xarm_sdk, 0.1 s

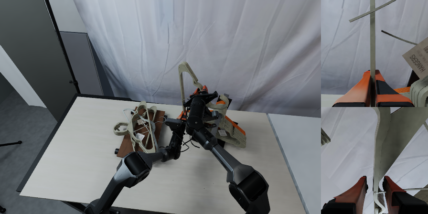R 500 -109 406, 97 -23 -3, 15 73 -67, 29. L 495 -49 233, 95 -25 21, -30 -91 27, 5. Camera -95 46 946, 66 4 -75, 9 -100 2
right.set_servo_cartesian([499.6, -109.0, 406.3, -92.4, 48.2, -105.2])
right.set_gripper_position(246)
left.set_servo_cartesian([495.1, -49.2, 233.4, 52.2, -69.8, 111.3])
left.set_gripper_position(39)

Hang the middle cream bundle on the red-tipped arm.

right.set_servo_cartesian([499.7, -108.6, 406.2, -92.3, 48.2, -105.0])
right.set_gripper_position(0)
left.set_servo_cartesian([495.0, -49.1, 232.4, 52.1, -70.1, 111.5])
left.set_gripper_position(0)
